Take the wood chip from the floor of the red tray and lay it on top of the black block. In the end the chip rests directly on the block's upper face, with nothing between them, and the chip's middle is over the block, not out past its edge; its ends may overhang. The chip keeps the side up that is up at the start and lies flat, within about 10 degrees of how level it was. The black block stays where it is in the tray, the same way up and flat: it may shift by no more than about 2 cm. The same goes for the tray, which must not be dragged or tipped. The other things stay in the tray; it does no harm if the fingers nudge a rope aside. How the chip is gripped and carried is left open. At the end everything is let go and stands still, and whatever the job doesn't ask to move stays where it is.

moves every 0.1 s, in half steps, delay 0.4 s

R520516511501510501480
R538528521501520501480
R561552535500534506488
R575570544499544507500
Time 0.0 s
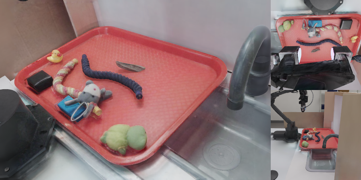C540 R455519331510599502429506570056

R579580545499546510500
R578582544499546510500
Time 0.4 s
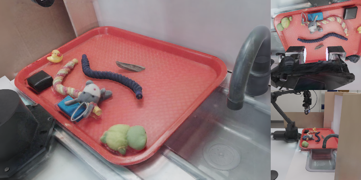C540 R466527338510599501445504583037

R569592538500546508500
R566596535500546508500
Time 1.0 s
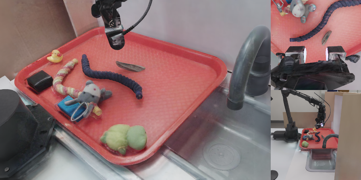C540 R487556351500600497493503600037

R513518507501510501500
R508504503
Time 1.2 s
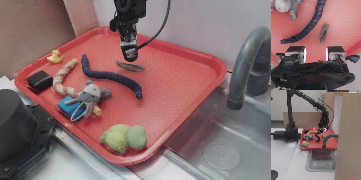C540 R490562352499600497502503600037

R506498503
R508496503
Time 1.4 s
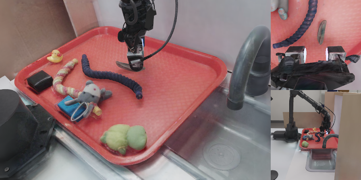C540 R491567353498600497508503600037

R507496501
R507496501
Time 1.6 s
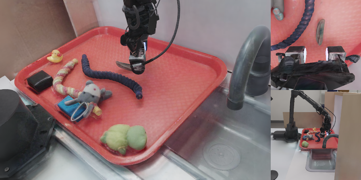C540 R491568354497600497509503600037

R504498501
hold
hold
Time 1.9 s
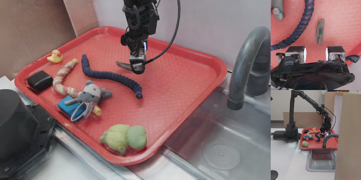C540 R492568354498600497509503600037

hold
hold
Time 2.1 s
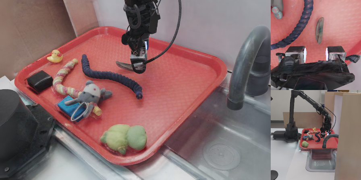C540 R492567354498600498510502599037

R501512501
R501524504501500499500
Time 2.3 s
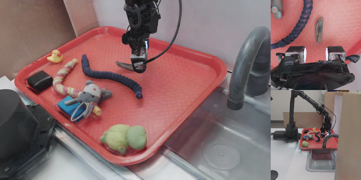C540 R492567354498600498510502599037

R501532501
R497532497
R490526499
R483522497
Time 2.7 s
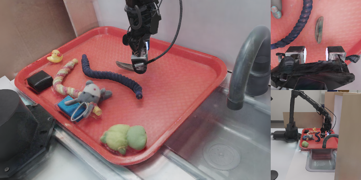C540 R493569354499600499510501599037

R473512499
R465506501
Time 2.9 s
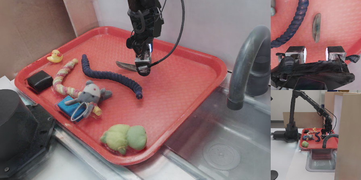C540 R494572355500600500511500599037

R459504504499498501493
R459500507500496500494
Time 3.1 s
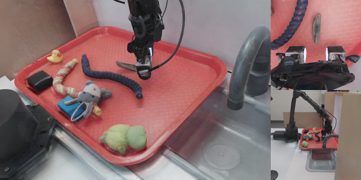C540 R493573355500600500511500599037

R470498504
R477502503
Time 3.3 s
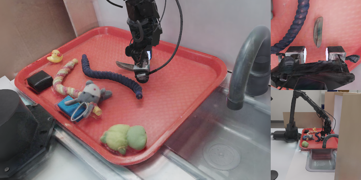C540 R491575354498600498513502599037

R487502501500500500469
R490500501500498500469
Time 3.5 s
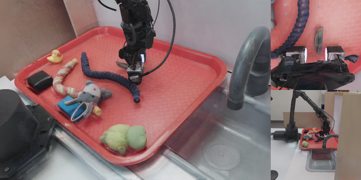C540 R488575355499600499512502599031

R493500501500498500483
R493498501500498500485
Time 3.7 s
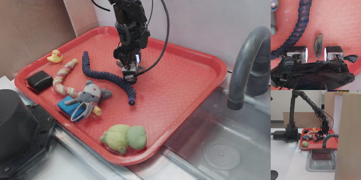C540 R486575355499600499512502599024

R494498500501498499485
R494500500500498500485
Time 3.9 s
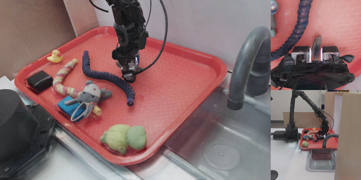C540 R486575355498600499513502599015

R497486500
R499474501
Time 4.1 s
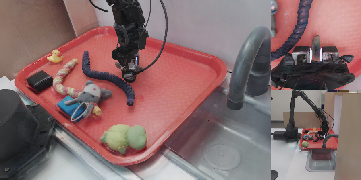C540 R486575355498600499513502599015

R497458500
R494446500
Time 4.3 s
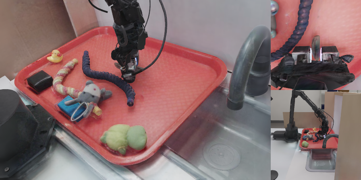C540 R485575355499600499512501599015

R493448501
R492454503
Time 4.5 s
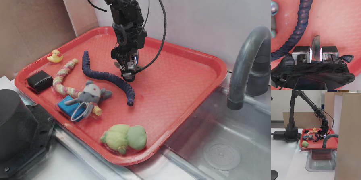C540 R485574355499600499512501599015

R494474500
R500488500
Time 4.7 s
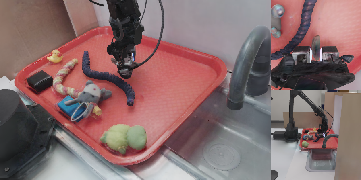C540 R483570354497600498512502599015

R501496501
hold
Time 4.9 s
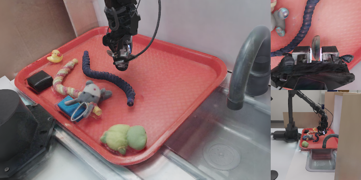C540 R482565355498600499513501599015

R503496500
hold
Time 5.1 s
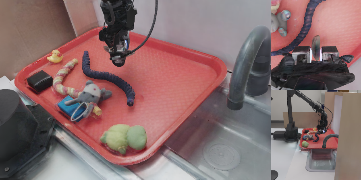C540 R482564355498600500513501599015

hold
hold
hold
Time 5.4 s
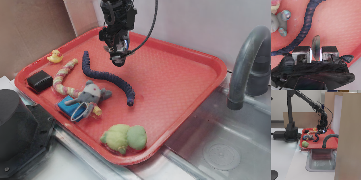C540 R482564355498600499513501599015

R477484500500488500490
R458468500501476499490
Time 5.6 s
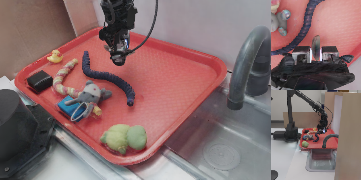C540 R482564355498600499513501599015

R424462500501462499490
R394468496499450499490
R376482494497444500490
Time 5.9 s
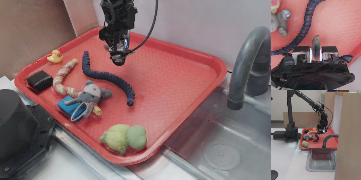C540 R482563355498600499512501599015

R373496494497444500490
R377516493497444500490
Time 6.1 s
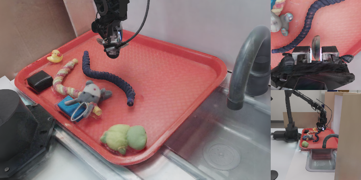C540 R476558356500600501501499600015

R378530492497442500490
R402546493499450501490
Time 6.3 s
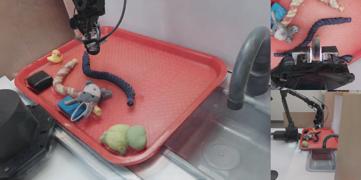C540 R461555356500600501478499597015

R425558496500456500490
R456554493499470499490
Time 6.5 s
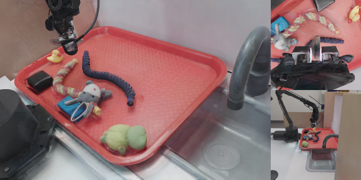C540 R452556356500600500463500593015

R476546493496478499490
R492538492496490501490
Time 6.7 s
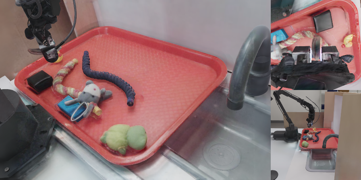C540 R440560355500600500444500583015

R499532493496496501490
R500526492
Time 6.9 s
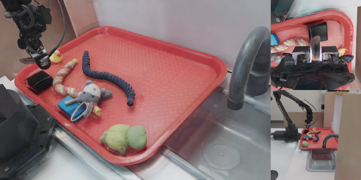C540 R437565356500600501437500578015

R500520494
R501514493
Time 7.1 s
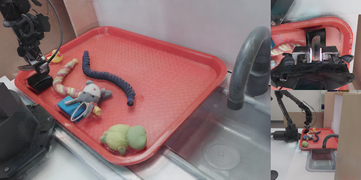C540 R436567356500600500436500577015

R501510493
R500508494
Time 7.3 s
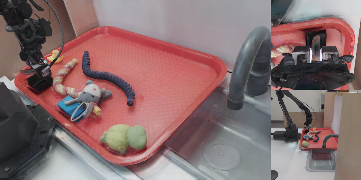C540 R436569355500600500436500576015

R500508494
R500508494
